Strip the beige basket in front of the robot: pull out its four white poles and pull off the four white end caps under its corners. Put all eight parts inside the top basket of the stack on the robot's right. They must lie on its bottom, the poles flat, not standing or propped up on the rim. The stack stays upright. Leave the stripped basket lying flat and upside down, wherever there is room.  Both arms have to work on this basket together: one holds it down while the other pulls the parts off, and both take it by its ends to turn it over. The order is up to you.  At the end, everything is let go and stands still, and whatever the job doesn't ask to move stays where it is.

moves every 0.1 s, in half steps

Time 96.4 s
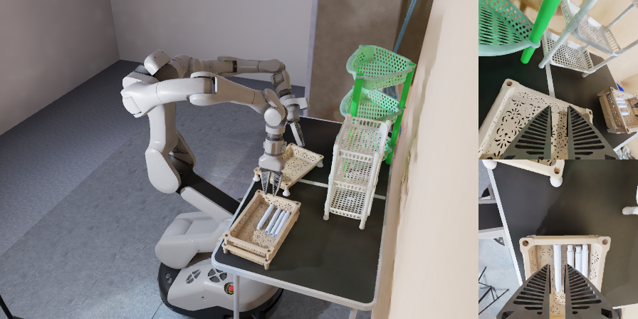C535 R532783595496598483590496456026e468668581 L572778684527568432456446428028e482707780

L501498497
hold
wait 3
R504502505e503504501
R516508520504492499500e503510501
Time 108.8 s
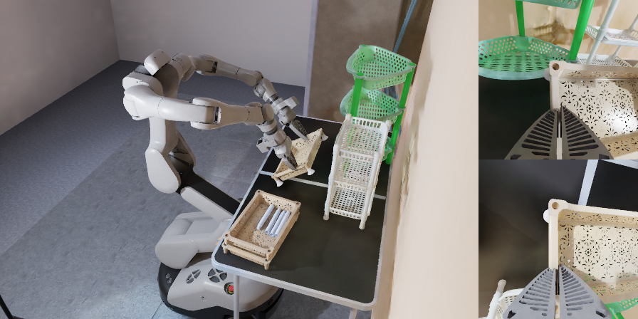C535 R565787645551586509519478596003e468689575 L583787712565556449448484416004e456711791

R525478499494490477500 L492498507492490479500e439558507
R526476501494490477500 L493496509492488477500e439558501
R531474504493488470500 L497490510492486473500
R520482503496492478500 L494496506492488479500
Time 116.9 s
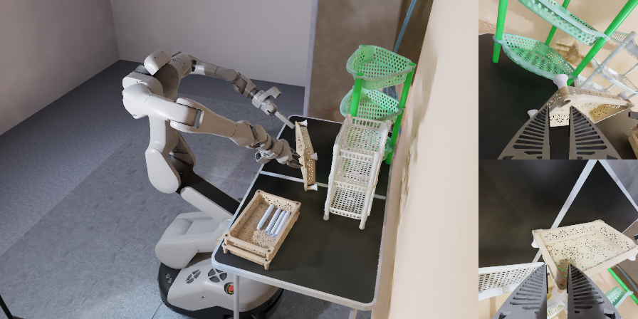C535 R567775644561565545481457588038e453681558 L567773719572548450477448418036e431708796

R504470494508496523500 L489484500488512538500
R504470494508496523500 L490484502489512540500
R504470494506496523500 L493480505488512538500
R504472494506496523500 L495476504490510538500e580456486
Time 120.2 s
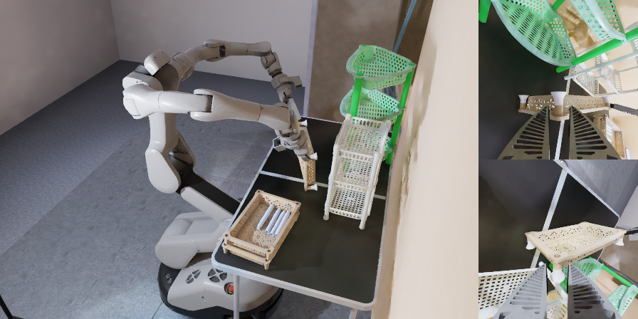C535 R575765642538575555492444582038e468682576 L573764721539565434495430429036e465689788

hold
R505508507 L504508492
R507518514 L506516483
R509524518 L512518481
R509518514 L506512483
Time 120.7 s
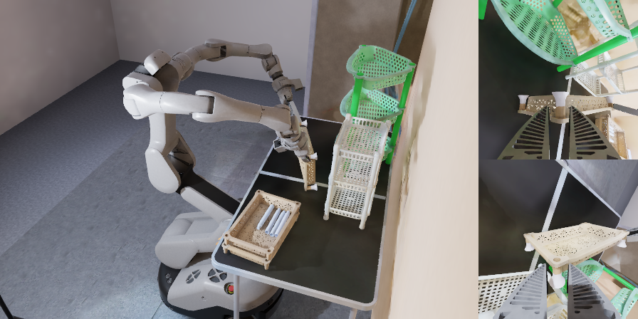C535 R575769645537575555492444582038e470684578 L574767719539565435495431428036e467689787

R510514511 L508508482
R513516512 L510510479e509510497
R510512509502500499495 L507506485497500499495e506512500
R506504504502500499495 L516482490498500494495
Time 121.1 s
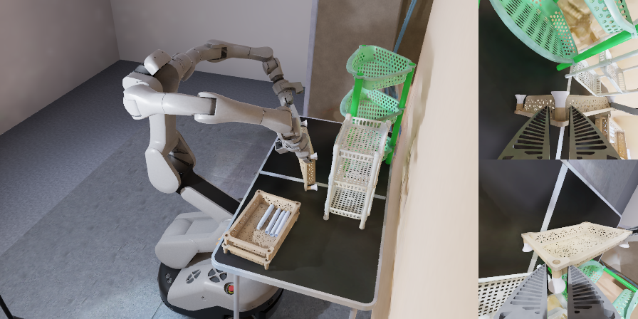C535 R577771647537575555492443582034e471687580 L574770716538565434495430429034e468690786

R502500499500500500495 L508492499499500498495
R500500500500500500495 L504498501500498500495
R500500500500500500495 L503500501500498500495
R500500500500500500495 L503496497499500498495
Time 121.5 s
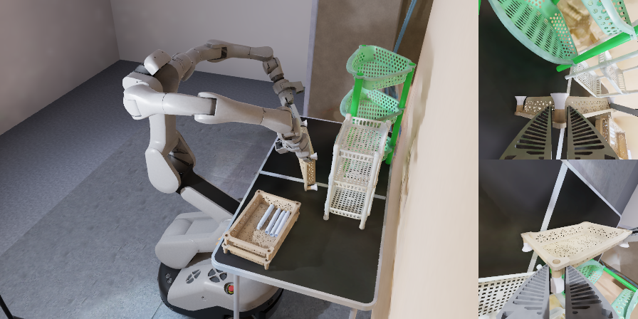C535 R577771647537575555492443582027e471687581 L575769716539565434495430428027e468690786

R500500500500500500495 L501498497500500500495
R502500499500500500495 L500500500500500500495
R500500500500500500495 L500500500500500500495
R498500501500500500495 L500500500500500500495
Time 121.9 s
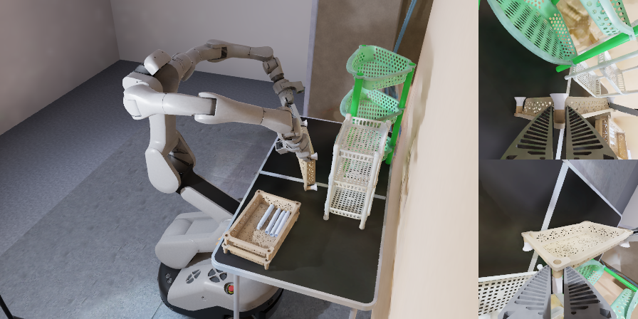C535 R577771646537575555492444582021e471687581 L575769716539565434495430429022e468689786

R499500503500500500495 L500500500500500500495
R501498502500500500495 L500500500500500500495
R501498502500500500507 L500500500500500500507
R489496500499502492500 L495496498499502492500
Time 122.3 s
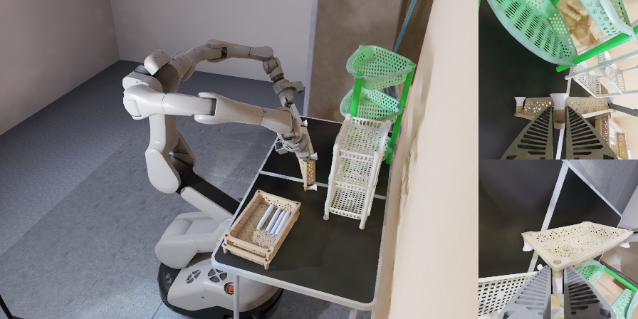C535 R577771647538574555491444582020e470686579 L575769716539564434494431428022e467691787

R478492497500504483500 L488494496500504483500
R471490496501506478500 L482492492499504479500e440582533
R476488494502504482500 L482492492496504482500e449574523
R478490493501504480500 L483492489496504482500
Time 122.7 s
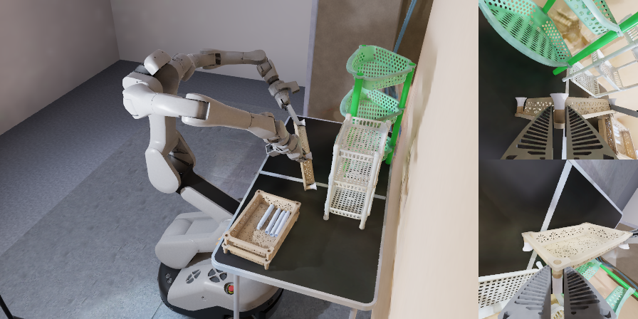C535 R572771647548569554486445583021e461682565 L573769716546559434484432428022e458703791

R480494492501506478500 L481496490497506480500
R476498494501506478500 L479502490497506480500
R481496494501504480500 L482502492496504482500
R481498494501504480500 L482504492496504482500
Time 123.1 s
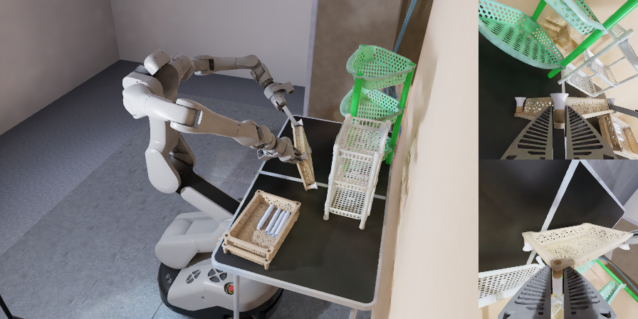C535 R567771646559562552481448583021e452683557 L570769715551552432472435430022e449711793

R479502495501506480500 L482506492498504482500
R475506496501506480500 L481510494498504482500
R478506497502506482500 L481510494498504484500
R478508499501504485500 L483512495499506485500
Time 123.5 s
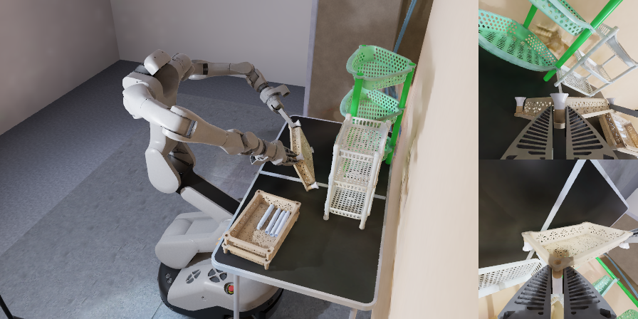C535 R563773645568554550477451584020e446686552 L566771714555545430462438431022e441717793

R478512497499502485500 L483516495501508485500
R476516498497502486500 L483518494501508485500e477522496
R476518498497502486500 L483518495502506487500
R478516497500502487500 L485516495500506487500
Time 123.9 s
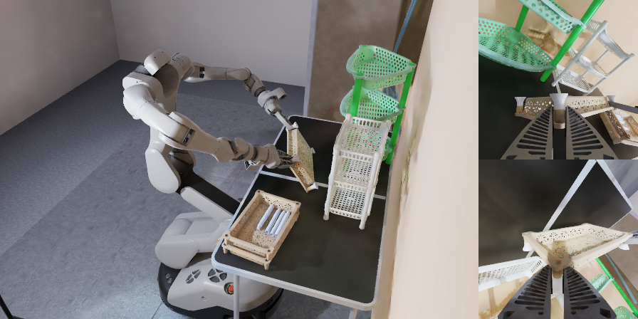C535 R558776645574548548473456586020e443690550 L564774713556540427453443433022e438720793

R478518497499500492500 L485516495503510490500
R478518497496498495500 L483518495505512492500
R476520498495498498500 L484520497506512494500
R474522499495498498500 L484522497506512494500
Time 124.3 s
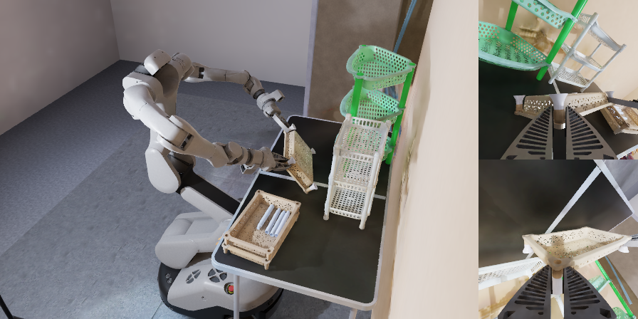C535 R554779644575546547471459587021e441693549 L561777713553538424444448435022e438720793

R474522499492498496500 L484524497508512493500
R480518499 L489518498507508495500
R480518499496498499500 L489518498507508495500
R478520497493496498500 L487522498509510495500
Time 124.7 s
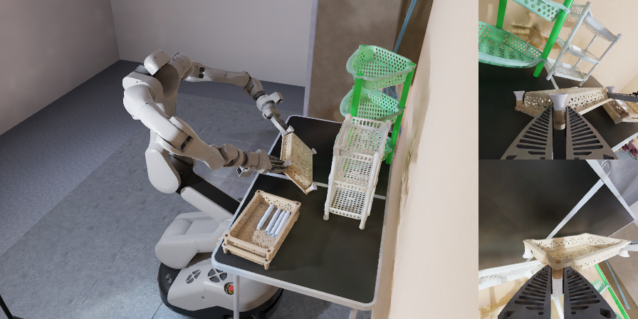C535 R551781644575547546469463588021e440693549 L559780712550539423439453437022e439719793

R476522498493498498500 L484524497509512495500
R476522498493498498500 L487524498509512495500
R476522498493498498500 L487524498511512494500
R482516498 L490518502509508495500
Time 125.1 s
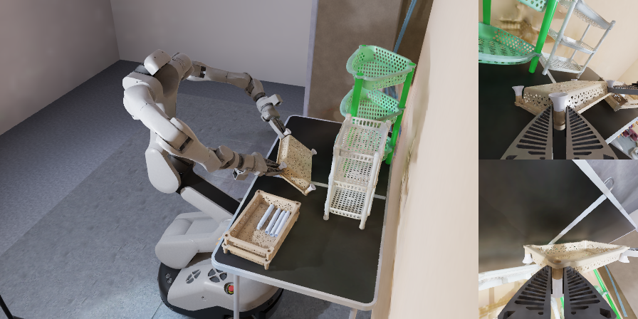C535 R546786643575548545467468589021e440694549 L555784711545542421431460440022e441718793

R483516500494500500500 L490520502509506495500
R480522499491498499500 L487524500509508495500
R478524497491498499500 L487528498511510494500
R478524497493500498500 L487526500511508494500
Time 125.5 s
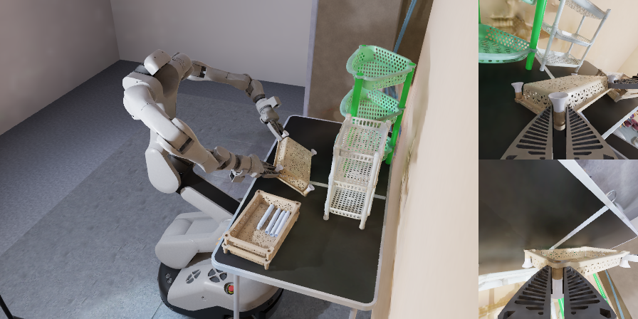C535 R542789643575550543466473590021e440694549 L553788711542544421426466442022e442718793

R478524497493500498500 L487526500511508494500
R480522497494500500500 L487526500509508495500
R480522497492500501500 L489526500511508494500
R478524499491500499500 L488526502511506494500
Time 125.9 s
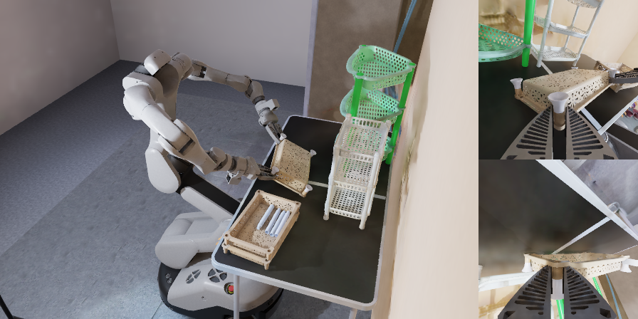C535 R538793643575552541466479591020e441695549 L551792710540547421422472444022e442717793

R478526497491500499500 L488528502511506494500
R478526497492502501500 L487530500511506494500
R478526497492502501500 L487530500512508493500
R478526497493500498500 L490528502512506493500
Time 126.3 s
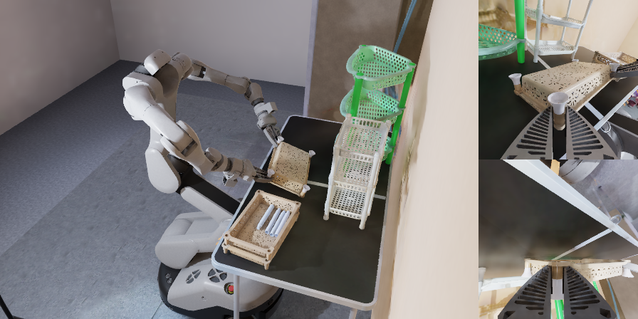C535 R534797643576554537466484593020e442697550 L548796710538550423418479446022e442717793

R478526497493500498500 L489526500511506494500e493510498
R477528496492502501500 L489528500510506492500e490512497
R477528496492502501500 L489526500510504492500
R478528497492502501500 L489526500510504492500
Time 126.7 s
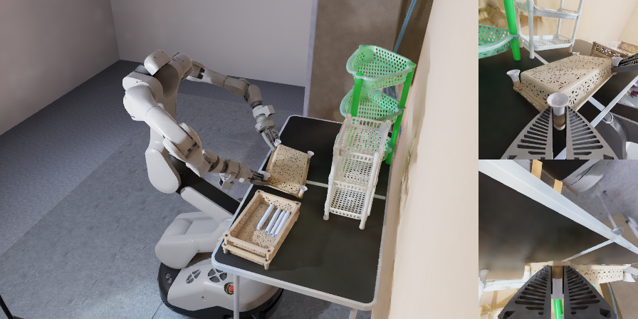C535 R531801642576555534466489593020e443699551 L546800709538553424416486448022e441718793

R476530498490502502500 L487528500511504494500
R476530498490502502500e501524504 L487528500511504494500
R478528497492502501500e497524503 L489526500509504495500
R477528496492502501500 L489524500509504495500
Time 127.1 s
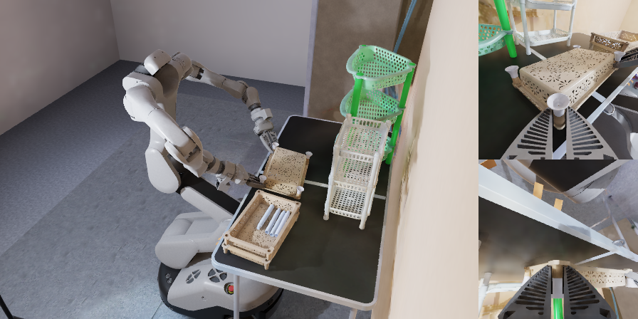C535 R527806642577557529468495595020e445703553 L544805709538556426414493450022e440718793

R478528497492502501500 L489526500510504492500
R476530498492502501500 L487528500510504492500
R478528497492502501500 L488528502511504494500
R487520498494500502528 L492518503508502497525
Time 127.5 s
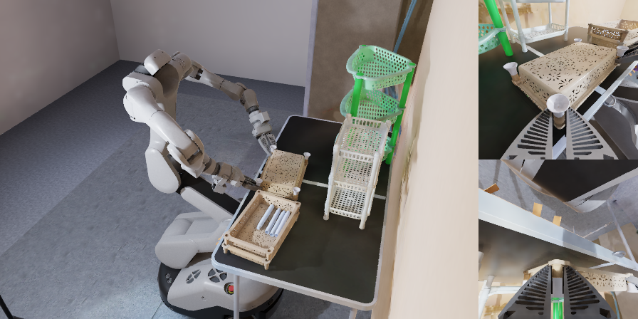C535 R524810642577558525469499595020e446706554 L542809708539558428412499452022e439719793

R493510498496500501528 L497510503504500499525
R499504496498500501518 L499506503502500499516
R499504498 L499506503
R499504498 L501504502
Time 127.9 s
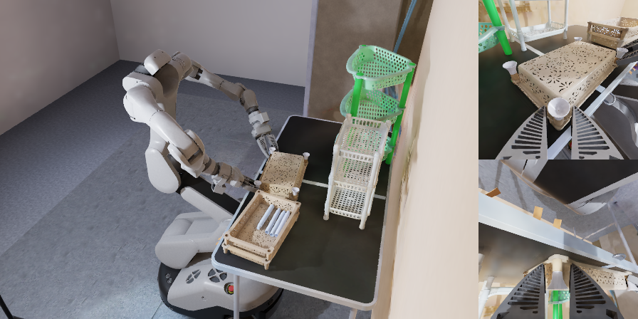C535 R523811642577559525469500595046e446707555 L541810708539559429412500452045e439719793

R499504498 L501504504
hold
R499494498 L499490504
R499486498 L498478505
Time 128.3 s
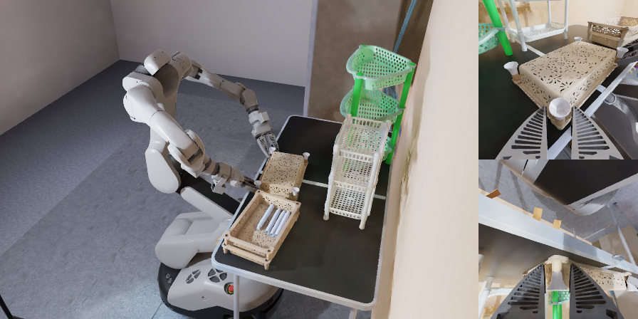C535 R523811642577559525469500595046e446706555 L542809709539559429412502452045e439718793

R502478499 L495472504
R503478497 L491474503
R502476495 L492472503
R502476495 L491472503
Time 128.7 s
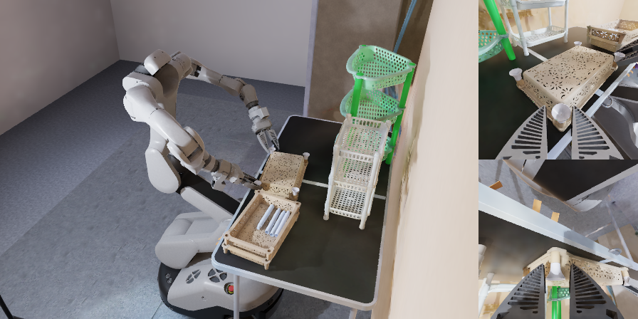C535 R523807642577559525469500595046e446703554 L542803710539559430412502453045e436715794

R504476494 L491472503
R504482494 L492478501
R502488495e492498495 L494488500
R501492496e492502495 L494492500
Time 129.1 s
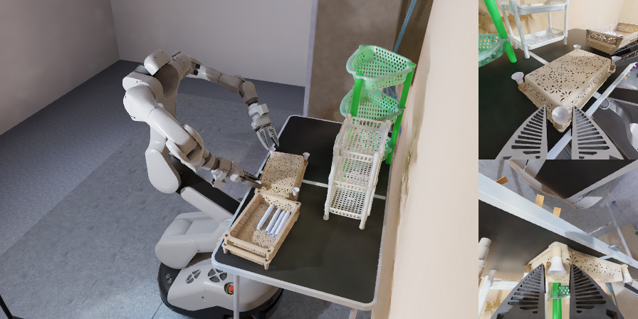C535 R523804642577559525469500595046e445701553 L541799711539559430412502453045e435714795

R504492499 L496494499
R503494501 L497496497
R503496501 L497498497e497508497
R502496499 L497498497e497508497
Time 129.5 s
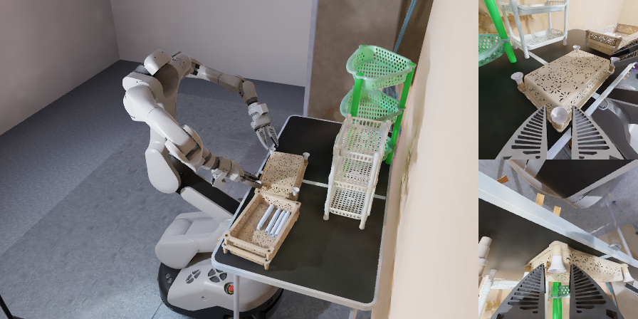C535 R523804642577559525469500595047e445701553 L540799711539559429412501452045e434714795

R502496499
hold
hold
hold
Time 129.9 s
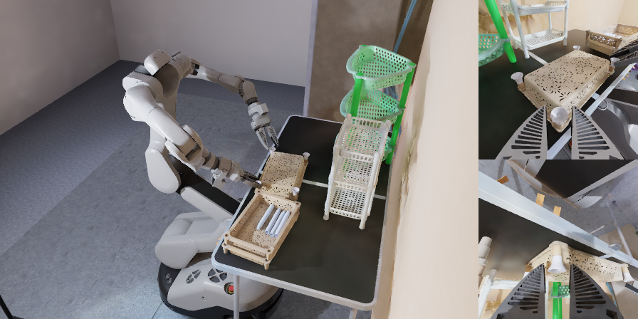C535 R523804642577559525469500595047e445701553 L540799711539559429412501452045e434714795

hold
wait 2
L502488499498500501460
L501476497499500503460
L504476488498498505472
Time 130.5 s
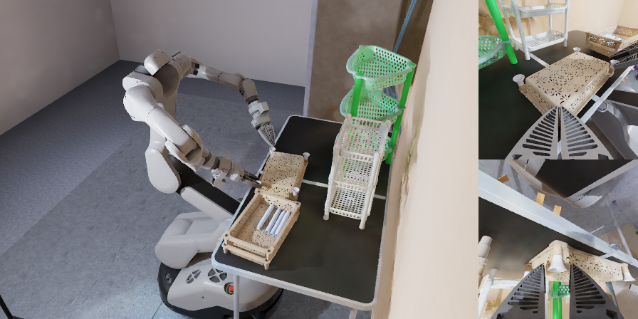C535 R523803642577559525469500595047e445701553 L541796711538559429412500452000e435714795

L501484480496498508500
L510492458495494517500
L517494436492490524500
L517494441494492519500
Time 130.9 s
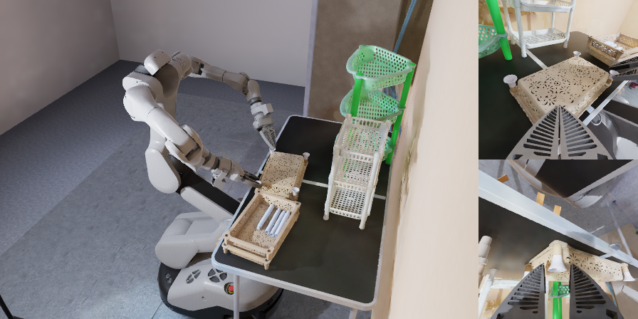C535 R523803642577559525469500595047e445701553 L542796702534561429415487448000e441714794

L521492441494492519500
L520494431492490524500
L523490445494490519500e553516483
L528486447494490519500e554518480
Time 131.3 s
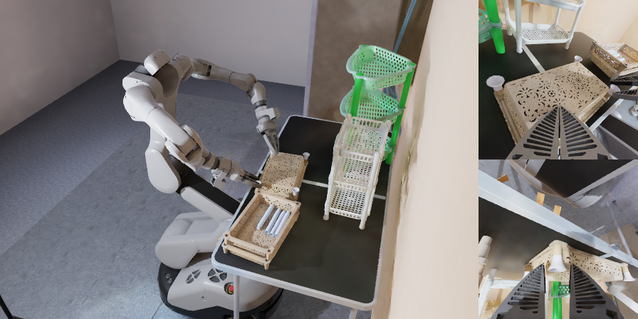C535 R523803642577559525469500595047e445701553 L544796690529563428422471444000e452715791

L525490434492490524500
L530486447494492517500
L534480447494490517500
L527488435492488524500
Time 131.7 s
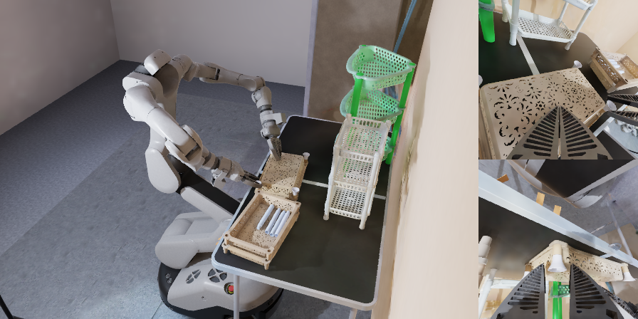C535 R523803642577559525469500595047e445701553 L546796678522565427432456441000e463719786

L529482445492490518500
L531478457491492512500
L519492459494494513500
L514502469495494510500
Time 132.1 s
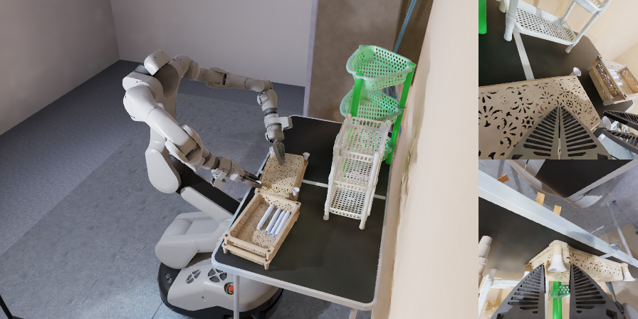C535 R523803642577559525469500595047e445701553 L550796669519564426440448440000e471724781

L512504481496496506500
L505514490
L502516495
L503518501
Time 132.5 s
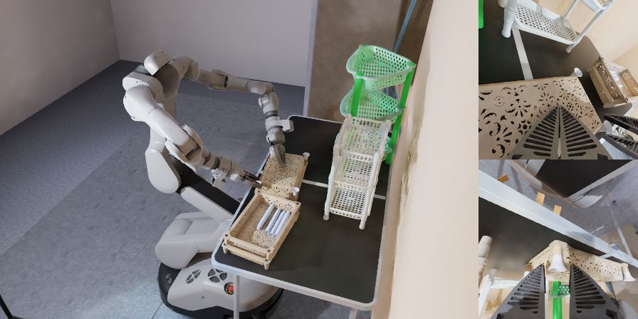C535 R523803642577559525469500595047e445701553 L550798667518564425442445440000e473726779

L505516502e503492501
L503512503e503492503
L505508507
L502512510
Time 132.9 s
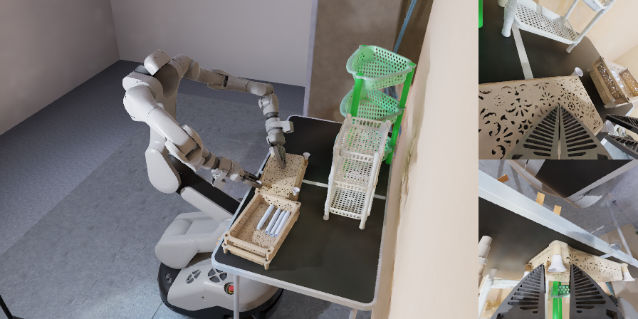C535 R523803642577559525469500595047e445701553 L551799667518563424441445440000e473725779

L500516513
L500518513
L499520515
L500522517
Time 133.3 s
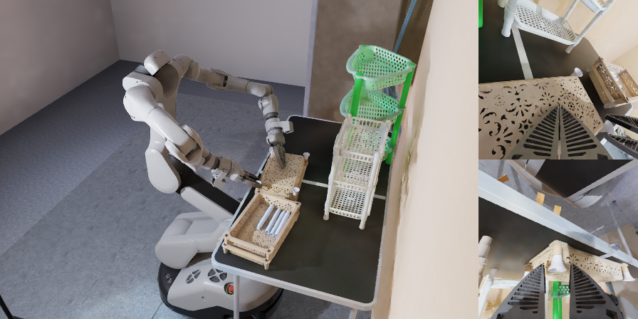C535 R523803642577559525469500595047e445701553 L550799667518561423441444441000e472725780

L500522517
L502520516
L501520515
L501520515
L501520515
L501520515
L501520515
L501520515
L501520515
L501520515
L501520515
L501520515
L501520515
R500500500500500500495 L501520515
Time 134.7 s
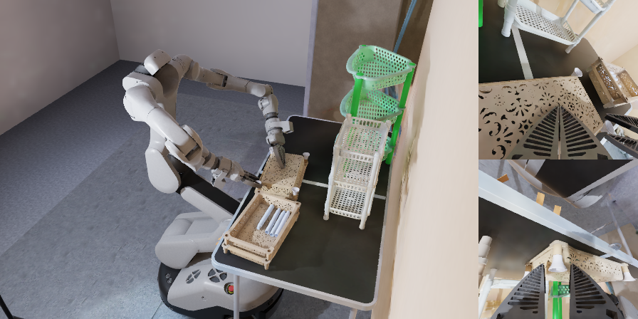C535 R523803642577559525469500595047e445701553 L550799667518561423441444442000e472725780

R500500500500500500495 L501520515
R500500500500500500490 L501520515
R500500500500500500490 L501520515
R500500500500500500490 L501520515
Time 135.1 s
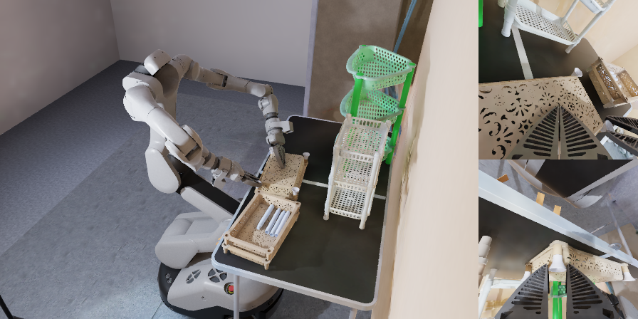C535 R523803642577559525469500595032e445701553 L550799667518561423441444442000e472725780

R500500500500500500490 L501520515
R500500500500500500490 L501520515
R500500500500500500495 L501520515
R500500500500500500495 L501520515
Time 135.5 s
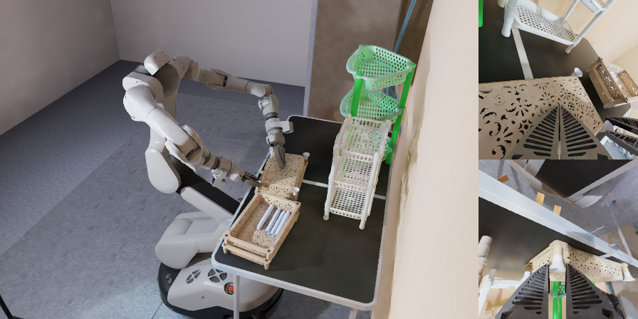C535 R523803642577559525469500595030e445701553 L550799667518561423441444442000e472725780

R500488500500500500495 L501520515
R500476500500500500505 L501520515
R502470499 L501520515
R501470497 L501520515
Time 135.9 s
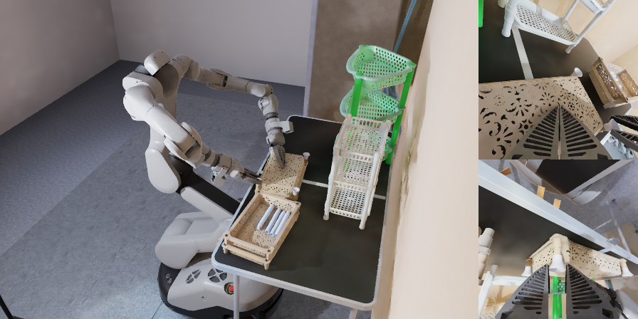C535 R523799642577559525469500595030e444698552 L550799668518561423441444442000e472725780

R499470498 L501520515
R497472499 L501520515
R497474497 L501520515
R499474496 L501520515
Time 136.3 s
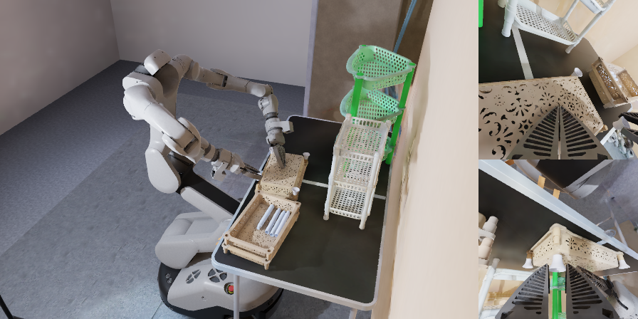C535 R523792642577559525469500595030e444694551 L550799668518561423441444442000e472725780

R499474496 L501520515
R499474498 L501520515
R497474499 L501520515
R497472499 L501520515
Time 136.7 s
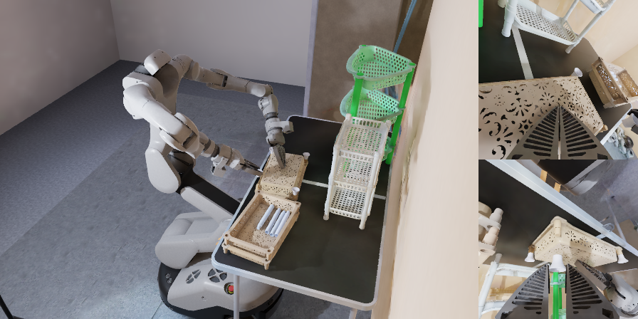C535 R523787642577559525469500595030e442689550 L550799668518561423441444442000e472725780

R497472499 L501520515
R497472499 L501520515
R498472501 L501520515
R500474500 L501520515
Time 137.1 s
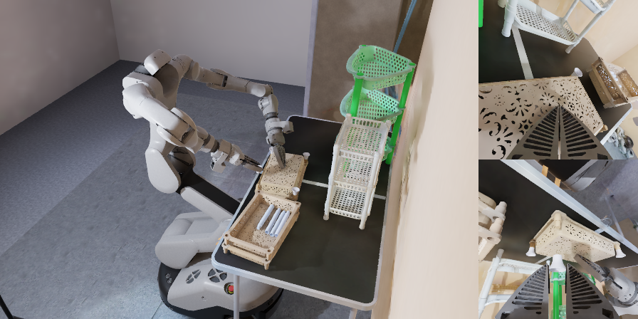C535 R523781641577559525469500595030e441685549 L550799668518561423441444442000e472725780

R500478500 L501520515
R500484500 L501520515
R498492501 L501520515
L501520515
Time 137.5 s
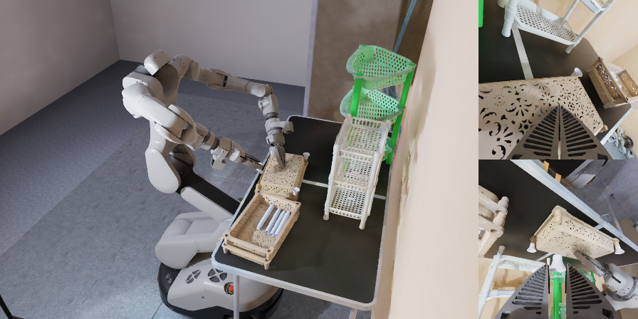C535 R523778641577559525469501595030e440682549 L550799668518561423441444442000e472725780

L501520515
L501520515
R498504501 L501520515
L501520515
L501520515
L501520515
L501520515
L501520515
L501520515
L501520515
L501520515
R512502470498508501500e492502496 L501520515
